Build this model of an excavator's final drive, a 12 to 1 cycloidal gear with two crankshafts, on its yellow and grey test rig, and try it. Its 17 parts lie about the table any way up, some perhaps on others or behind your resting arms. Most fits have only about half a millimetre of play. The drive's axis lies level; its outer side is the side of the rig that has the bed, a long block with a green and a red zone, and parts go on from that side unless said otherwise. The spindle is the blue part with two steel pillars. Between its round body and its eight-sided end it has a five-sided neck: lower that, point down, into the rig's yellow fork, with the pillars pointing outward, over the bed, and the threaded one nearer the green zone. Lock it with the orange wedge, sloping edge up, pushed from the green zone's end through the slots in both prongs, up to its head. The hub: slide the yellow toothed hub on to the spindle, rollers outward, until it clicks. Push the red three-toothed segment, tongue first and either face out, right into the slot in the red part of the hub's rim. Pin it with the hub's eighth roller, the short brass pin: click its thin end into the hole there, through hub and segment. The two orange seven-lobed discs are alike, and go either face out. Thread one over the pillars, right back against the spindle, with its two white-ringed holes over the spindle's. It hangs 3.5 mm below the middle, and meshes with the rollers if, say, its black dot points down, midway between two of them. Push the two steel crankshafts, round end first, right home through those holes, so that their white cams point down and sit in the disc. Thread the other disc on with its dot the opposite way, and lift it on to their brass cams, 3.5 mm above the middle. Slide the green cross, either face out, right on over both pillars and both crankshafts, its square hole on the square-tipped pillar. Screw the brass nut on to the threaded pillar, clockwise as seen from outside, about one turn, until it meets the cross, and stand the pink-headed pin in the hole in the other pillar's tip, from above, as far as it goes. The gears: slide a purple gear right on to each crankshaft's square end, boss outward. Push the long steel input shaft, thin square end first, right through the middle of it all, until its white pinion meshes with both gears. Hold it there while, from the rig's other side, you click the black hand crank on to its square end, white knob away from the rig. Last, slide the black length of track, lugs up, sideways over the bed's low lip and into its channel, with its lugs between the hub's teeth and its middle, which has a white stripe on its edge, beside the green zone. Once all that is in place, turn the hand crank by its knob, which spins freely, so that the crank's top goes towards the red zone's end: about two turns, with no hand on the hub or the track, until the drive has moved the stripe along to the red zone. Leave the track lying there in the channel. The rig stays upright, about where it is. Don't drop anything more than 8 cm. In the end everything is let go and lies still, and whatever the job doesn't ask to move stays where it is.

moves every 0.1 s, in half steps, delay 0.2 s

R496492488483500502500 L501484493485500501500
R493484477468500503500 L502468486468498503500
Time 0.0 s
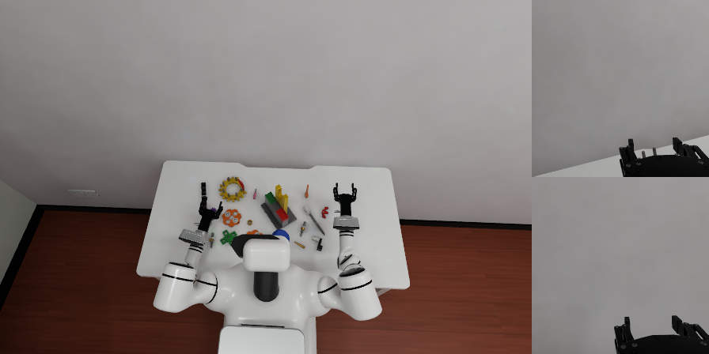C560 R578801412506486599599493492062e569760313 L435810398526493596596512475062e420763309

R500454473460502505500e645340595 L495436489458496501500e385334671
R503440471454502503500e621330579 L494416488452494502500e406316656
R499438467453502504500e593332563 L499406485447494502500e430306632
R497444468454502503500e563344544 L502406481447494502500e451306606
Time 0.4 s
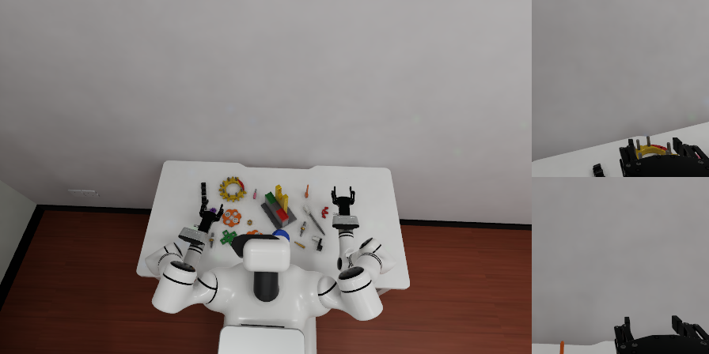C560 R575802407506509599600493494062e584744323 L436810395526512596596509473062e410748325

R496456475462500504500 L505416479450494503500e473318579
R494472474463500503500 L505438479454496503500e492338551
R488480472462502501500 L504460482462496504500
R483482471463502503500 L503474483464496505500
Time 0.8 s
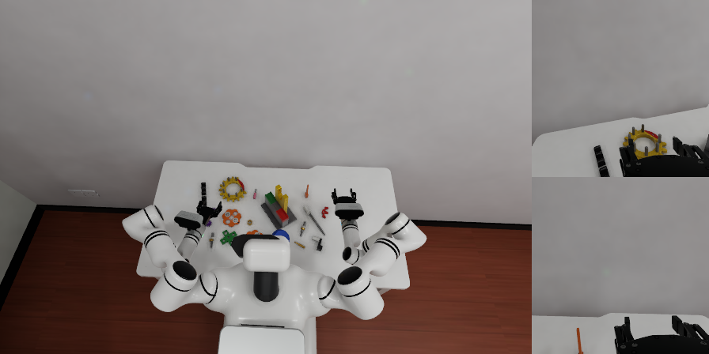C560 R573795399506540591600495496062e594716331 L437797391523544587597501474062e403717341

R479484468463500503500 L506478481464496505500
R479484468463500503500 L505480479465494507500
R475486468463502503500 L509484478467494506500
R472488467465502502500 L511486478466494504500
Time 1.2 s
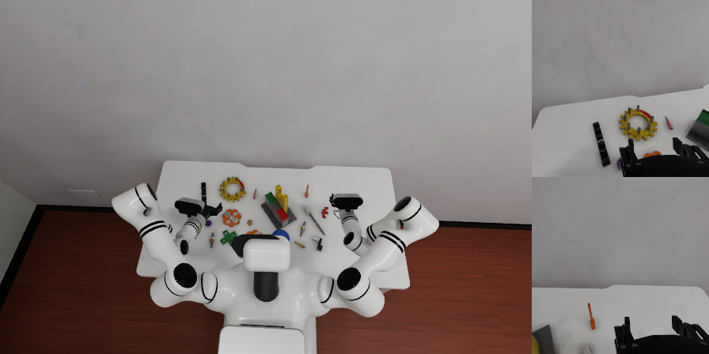C560 R569793392505562578600495497062e593698332 L438794386518565574598498478062e407694343

R467490465464500505500 L511488478464494505500
R466492464464500505500 L514488479465494507500
R462490465464502505500 L514492479465494507500
R459492465464502505500 L516494478466494504500
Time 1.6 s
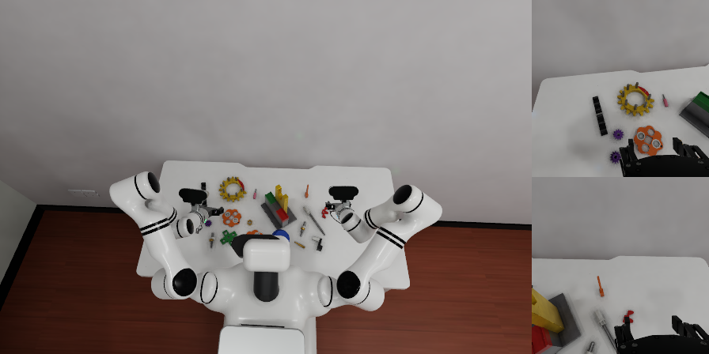C560 R563793382505583555600496497062e582677331 L440793380511585552599497484062e419671339

R454492467465500507500 L517496476464494505500
R450492467465500507500 L518498473465494507500
R447490475470500507500 L517498476467496506500
R449484483474494502500e305532492 L511500478473496505500
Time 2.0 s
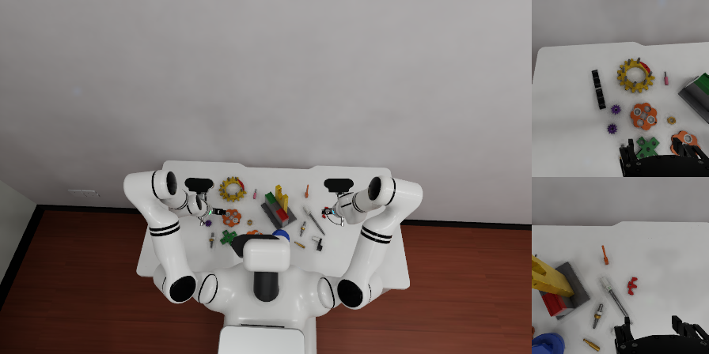C560 R559794373503595532600498495062e562666331 L442792375506595532599497491062e432662335

R462492474474488498500 L507500483478496505500
R484502477484492499500 L505500488488500504500
R491502487488496499500 L504500494490500503500
R491500487488500499500 L502502490487498502500
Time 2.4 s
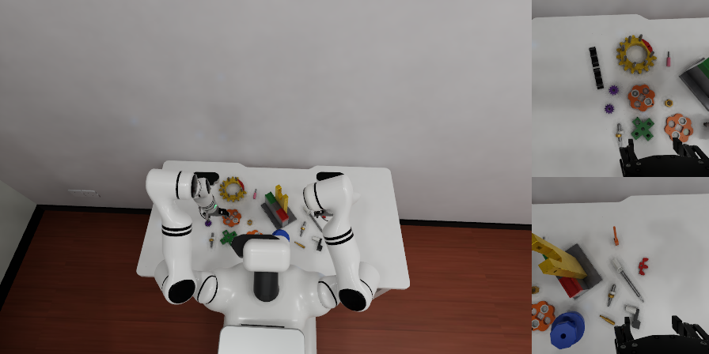C560 R551792369501599514600500497062e528669331 L444792371503599514600498494062e444662335

R490502485488498499500 L503500492490498503500
R491502487489498501500 L502500490490498503500
R491502487489498501500 L503500492489498501500
R493502486489500501500 L501500493489498501500
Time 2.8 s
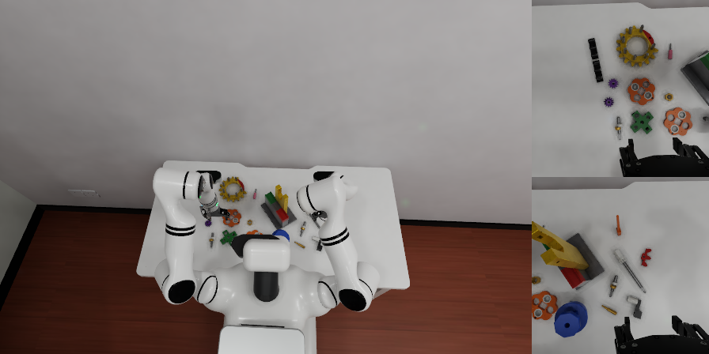C560 R549792366500600506600500497062e525671332 L445792369501600506600499496062e447663336

R494500488491500500500 L500502491490498503500
R497500495 L500502496
hold
hold
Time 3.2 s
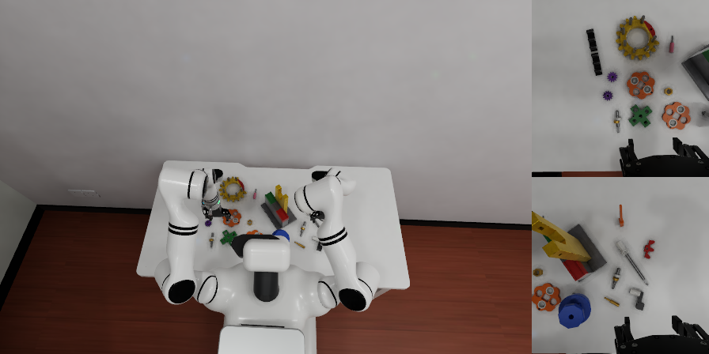C560 R548792364500600501600500497062e525673332 L446792368500600500600500497062e449665337

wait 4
R491508496509492509500
R480516492520484517500
R478518491526488520500
R480516497528490519500
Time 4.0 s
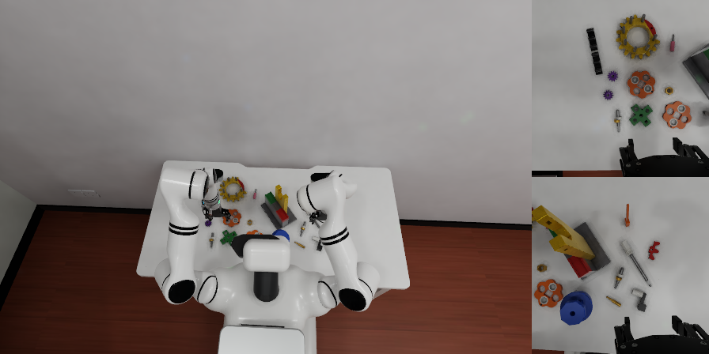C560 R545794363494600507600506506062e533670333 L446792368500600500600500497062e449665337

R484514495526494520500
R488514495524496521500
R499516489524498521500e799618439
R509522487528502519500e736642425
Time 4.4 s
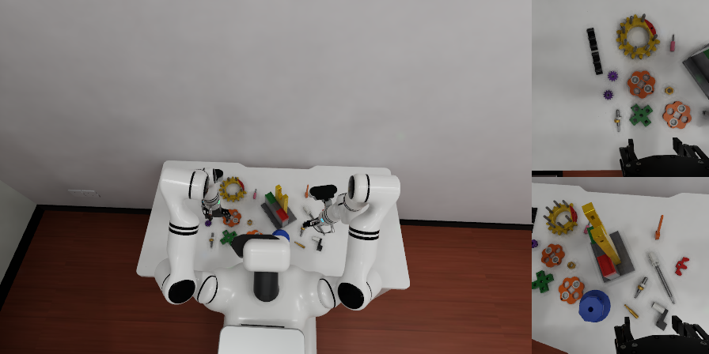C560 R537798362475594522595519525062e565670332 L446792368500600500600500497062e449665337

R508516516545492518500e681644410
R503510532554490522500e649644395
R496512518550490524500e618642384
R493520499540488522500e584632379
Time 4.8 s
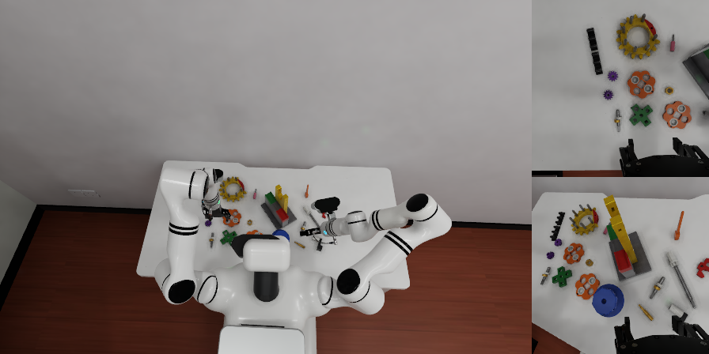C560 R534802358464589529591526531062e596687324 L446792368500600500600500497062e449665337

R486526480531488518500e554620381
R484528477526490516500
R478524480527490518500
R479526481528490515500
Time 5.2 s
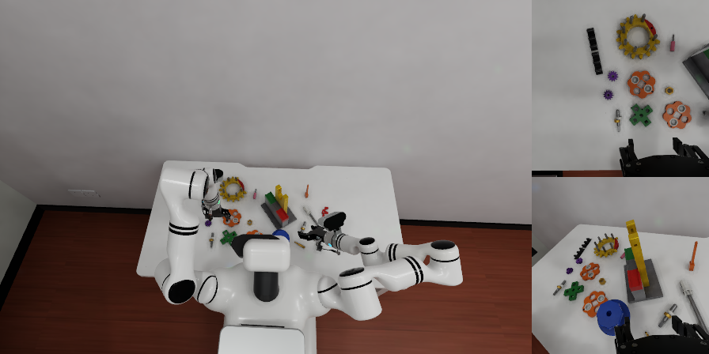C560 R531804359447568550582527550062e611715298 L446792368500600500600500497062e449665337

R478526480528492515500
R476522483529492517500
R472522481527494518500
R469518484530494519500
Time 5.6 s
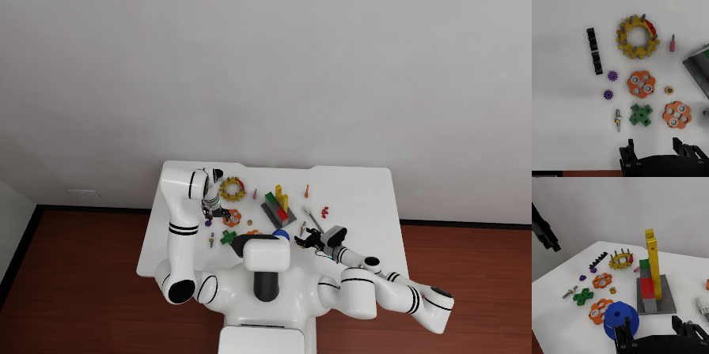C560 R527809357437550559575521563062e605736274 L446792368500600500600500497062e449665337

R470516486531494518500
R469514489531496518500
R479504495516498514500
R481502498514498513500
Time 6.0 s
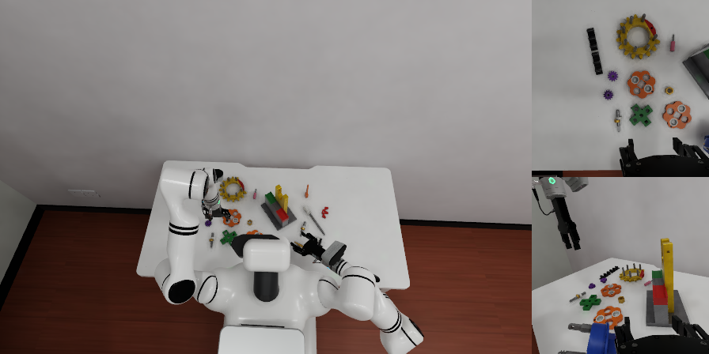C560 R522814353429529564569512571062e588752261 L446792368500600500600500497062e449665337

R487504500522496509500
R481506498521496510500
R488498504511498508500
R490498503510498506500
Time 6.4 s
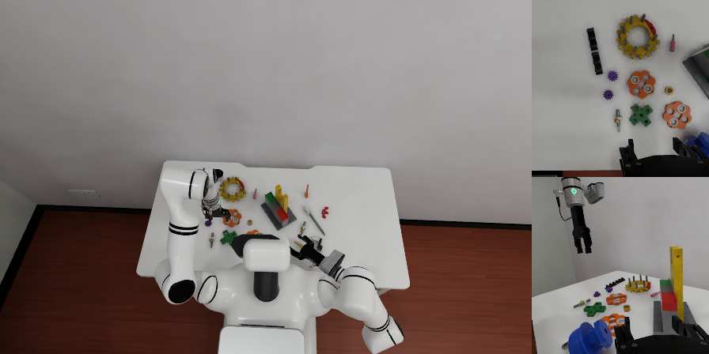C560 R519815352426517565567507574062e580760264 L446792368500600500600500497062e449665337

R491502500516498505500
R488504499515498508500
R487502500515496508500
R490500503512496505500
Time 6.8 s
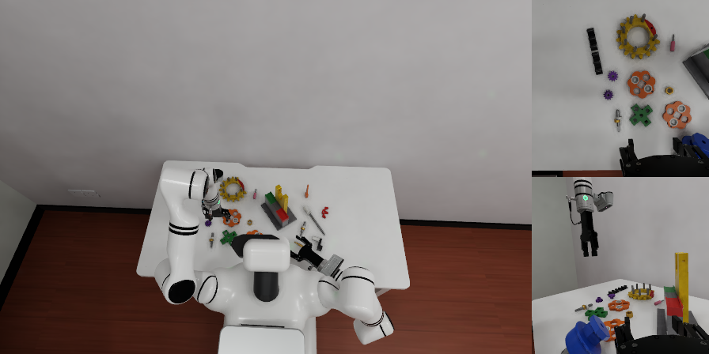C560 R518817351424508565565504576062e575764271 L446792368500600500600500497062e449665337

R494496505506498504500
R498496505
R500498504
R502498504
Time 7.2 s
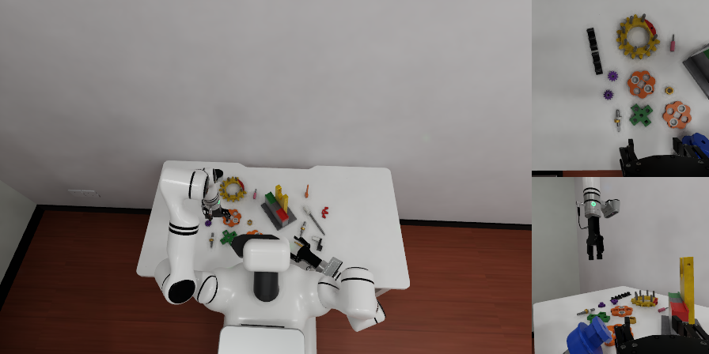C560 R516817351423503564564501577062e573766278 L446792368500600500600500497062e449665337

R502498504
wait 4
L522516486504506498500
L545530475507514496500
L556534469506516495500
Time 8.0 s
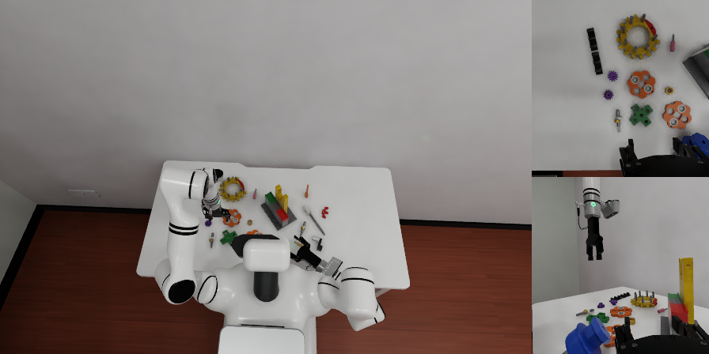C560 R516817352423503564564501577062e573766278 L446794367500600502600500496062e450665337

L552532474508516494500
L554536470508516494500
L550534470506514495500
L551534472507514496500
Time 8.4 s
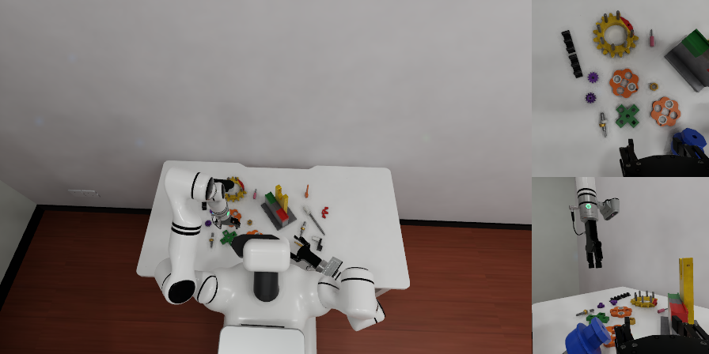C560 R516817352423503564564501577062e573766278 L456800362504600506599497485062e452667338

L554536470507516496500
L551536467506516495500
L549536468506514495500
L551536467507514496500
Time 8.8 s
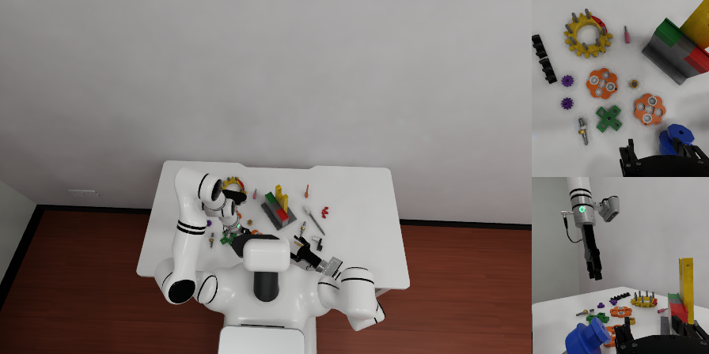C560 R516817352423503564564501577062e573766278 L469808356509599511596494473062e457672340

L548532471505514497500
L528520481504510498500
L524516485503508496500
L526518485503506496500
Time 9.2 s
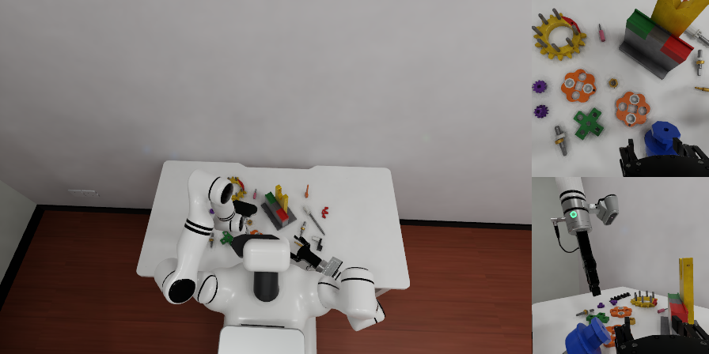C560 R516817352423503564564501577062e573766278 L477814351512598515593493464062e462679342

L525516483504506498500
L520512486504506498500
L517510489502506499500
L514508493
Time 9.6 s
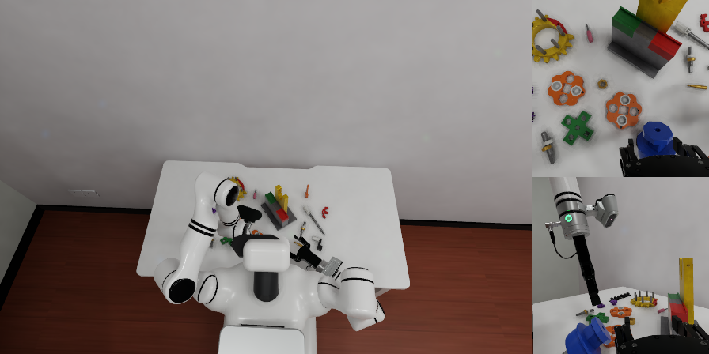C560 R516817352423503564564501577062e573766278 L482817348515597517592493460062e465682342

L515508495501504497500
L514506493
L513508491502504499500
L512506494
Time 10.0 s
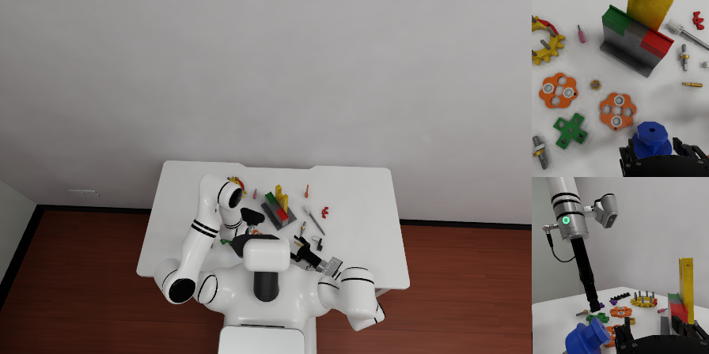C560 R516817352423503564564501577062e573766278 L484819347516597517590492458062e467685342

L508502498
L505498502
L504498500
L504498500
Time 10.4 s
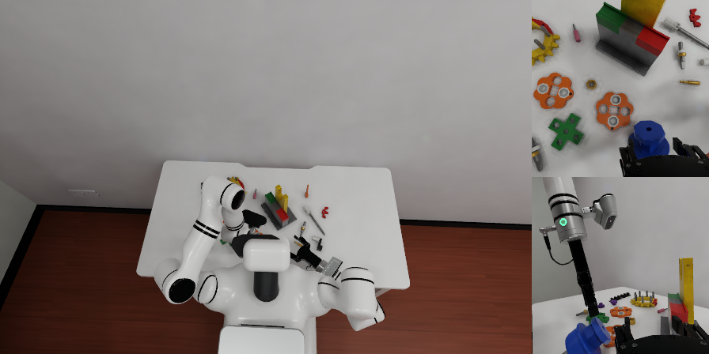C560 R516817352423503564564501577062e573766278 L485820346516597517590493457062e468686341

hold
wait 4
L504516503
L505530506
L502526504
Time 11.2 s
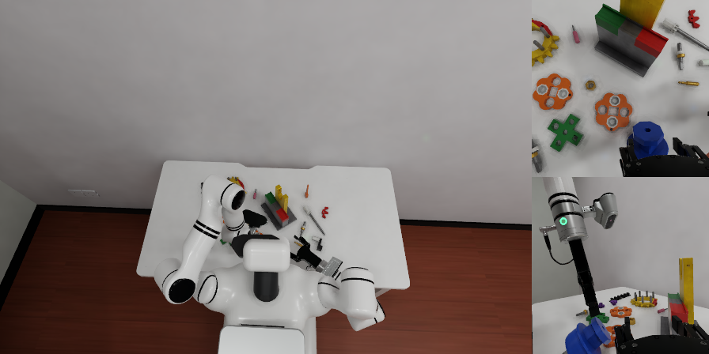C560 R516817352423503564564501577062e573766278 L486820346517597517590492457062e469687342

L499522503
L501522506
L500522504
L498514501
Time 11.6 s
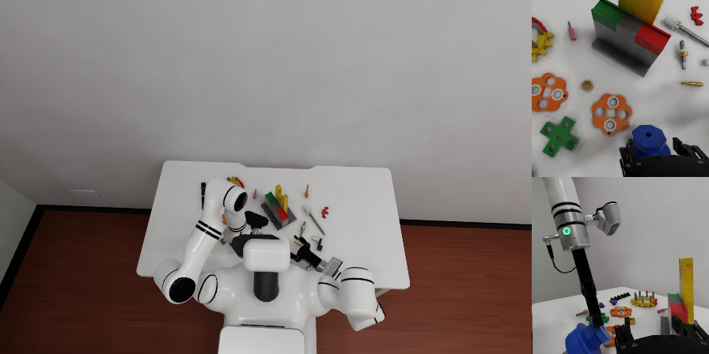C560 R516817352423503564564501577062e573766278 L487825347517597517590492457062e470691342

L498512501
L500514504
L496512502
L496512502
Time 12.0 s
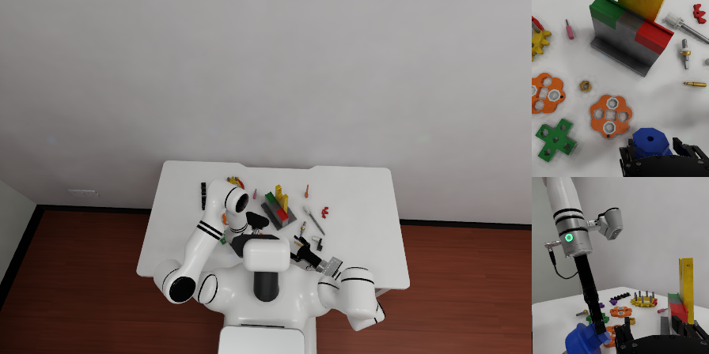C560 R516817352423503564564501577062e573766278 L488828348517597517590492457062e470694343

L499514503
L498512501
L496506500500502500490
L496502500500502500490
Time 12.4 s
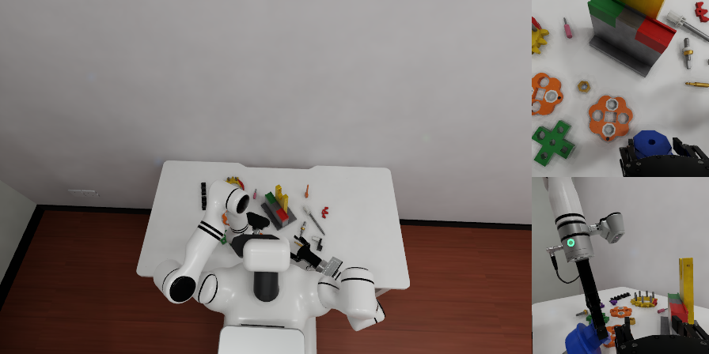C560 R516817352423503564564501577062e573766278 L488830348517597517590492457062e470696343

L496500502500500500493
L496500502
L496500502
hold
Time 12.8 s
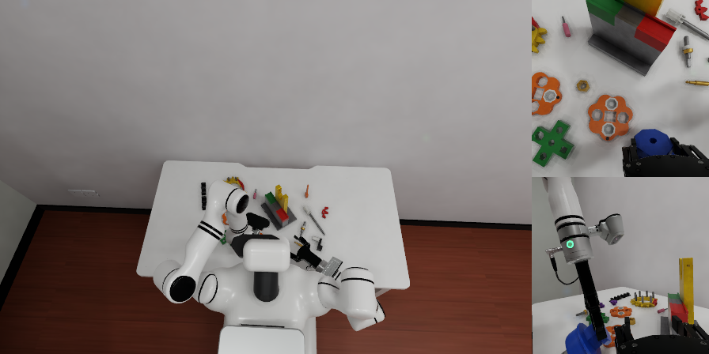C560 R516817352423503564564501577062e573766278 L488830348517597517590492456054e470697343

L498500501500500500460
L498500501500500500460
L498500501500500500460
hold
hold
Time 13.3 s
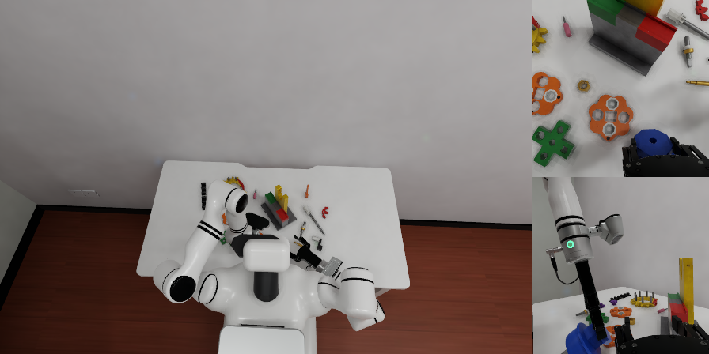C560 R516817352423503564564501577062e573766278 L488830348517597517590492456054e470697344

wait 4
L500500500500500500514
L500500500500500500508
L500500500500500500507
hold
hold
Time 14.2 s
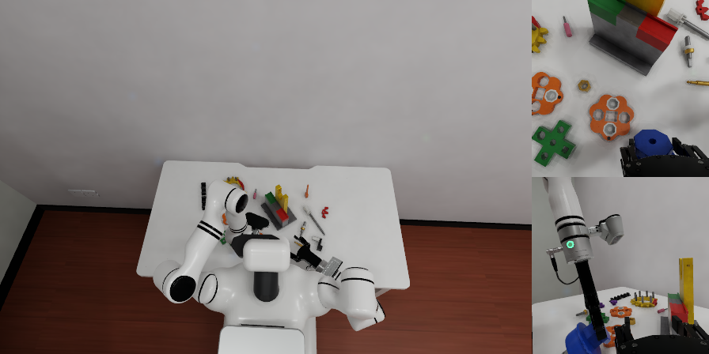C560 R516817352423503564564501577062e573766278 L487830348517597517590492456061e470696344

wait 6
L499490498
L498478496
L498472496
L499472498
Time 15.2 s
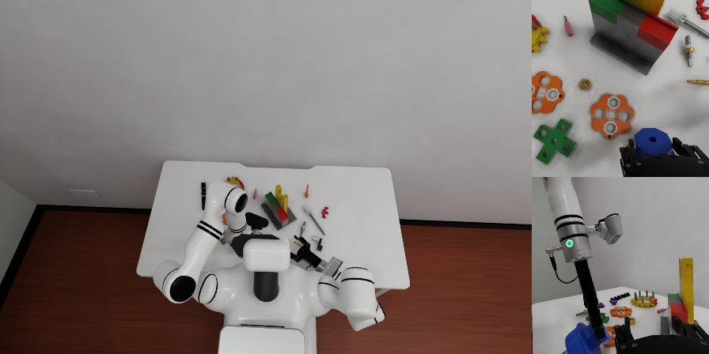C560 R516817352423503564564501577062e573766278 L487828347517597517590492456061e469695344

L498472496
L498472496
L498472496
L499472498
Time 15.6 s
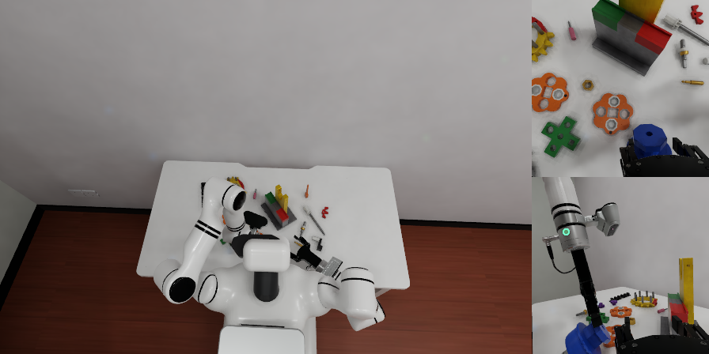C560 R516817352423503564564501577062e573766278 L486823346517597517590492456061e468690343

L502482499
L502494499
hold
hold
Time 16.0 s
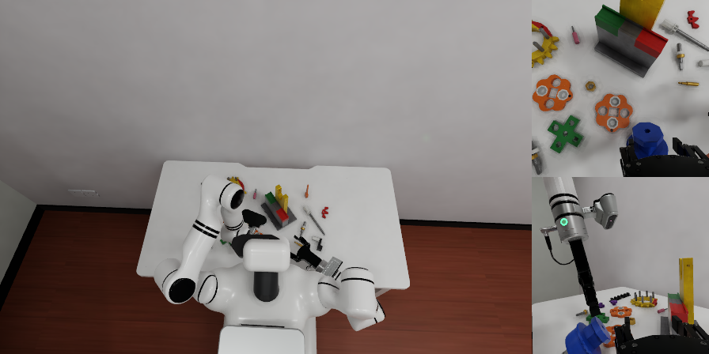C560 R516817352423503564564501577062e573766278 L485819346517597517590492456061e468685341

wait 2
L504498503489500505500
L504498507477502512500
L506496520475504513500
L505496515473504514500
L503498510471502515500
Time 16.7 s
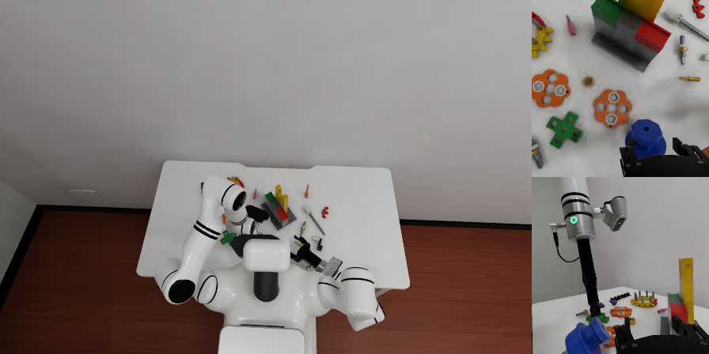C560 R516817352423503564564501577062e573766278 L486819347511599504590492457061e471685340

L503500510472504516500
L498502505485504510500
L496504497495502503500
L494502496
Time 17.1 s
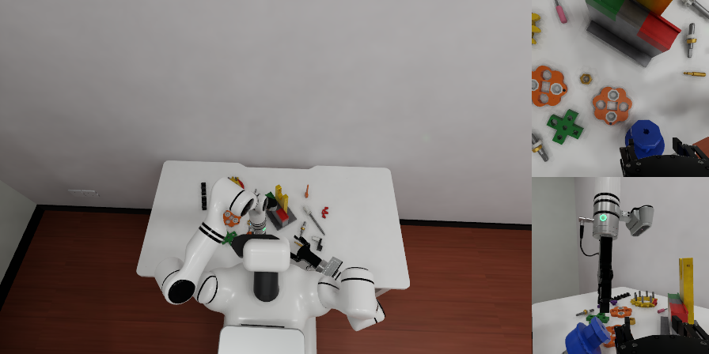C560 R516817352423503564564501577062e573766278 L487819350502599487590492456061e474688338

L496502500
hold
hold
R513454500
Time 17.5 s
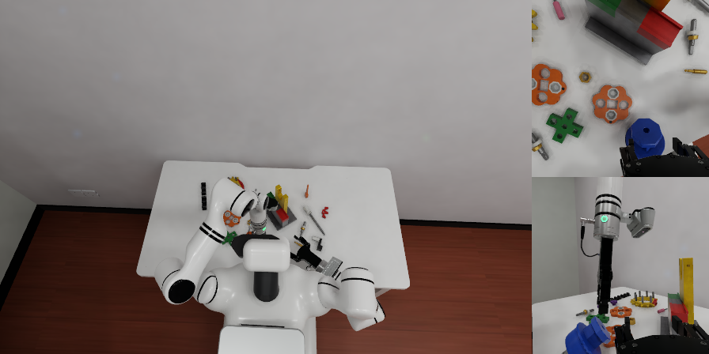C560 R516817352423503564564501577062e575765275 L487819349502599486590492456061e474689338

R524408499
R538396492
R538402492
R537400493
R537398493
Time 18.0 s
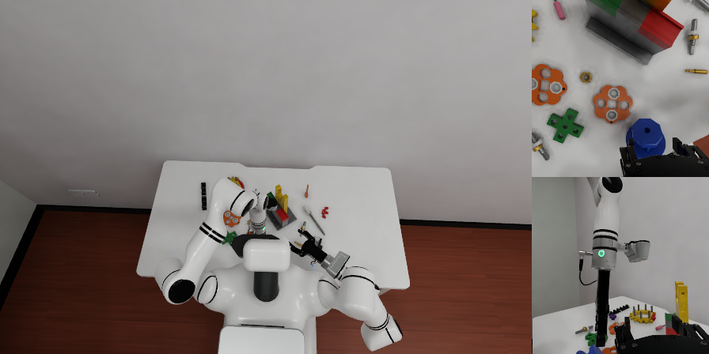C560 R521795352423501564564501577062e583756262 L487819349502599486590492456061e474689339

R538398494
R536396495
R521442496
R507490496
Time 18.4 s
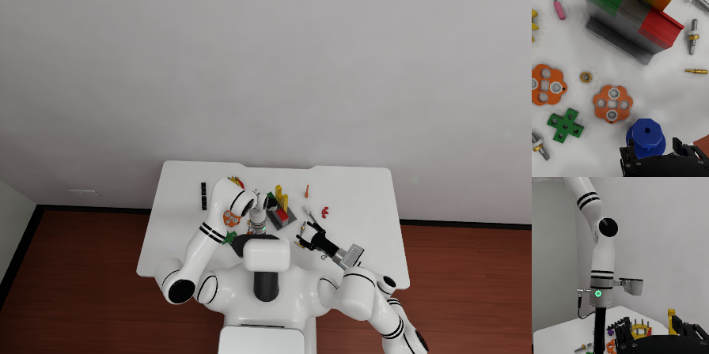C560 R528772351423501564564501577062e591745254 L487819349502599486590492456061e474689339

R502504499
hold
hold
hold
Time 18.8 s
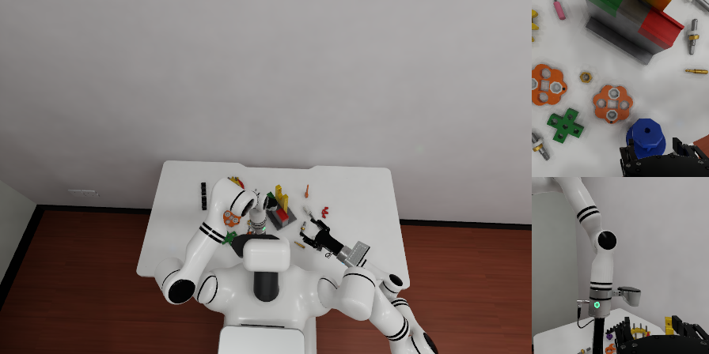C560 R529770351423502564564501577062e594741252 L487819349502599486590492456061e473688339

hold
L484504477507500492461
L467508452514500484461
L467504449511498483473
L474508457517496480492
L475516452521498476500
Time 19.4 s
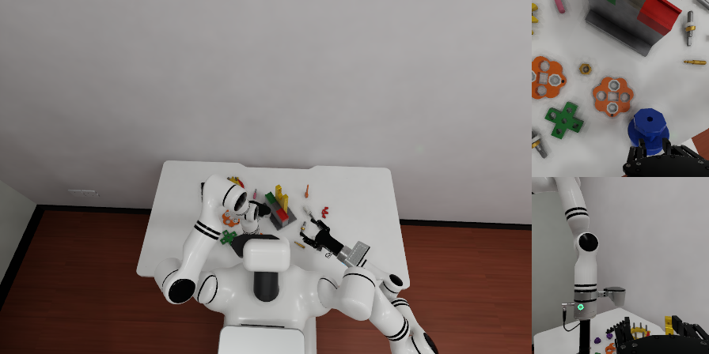C560 R529770351423503564564501577062e594741252 L482820343508599492588489454027e467686342

L482510460510498484500
L491514469511496483500
L495522464521498476500
L490528440519498475500
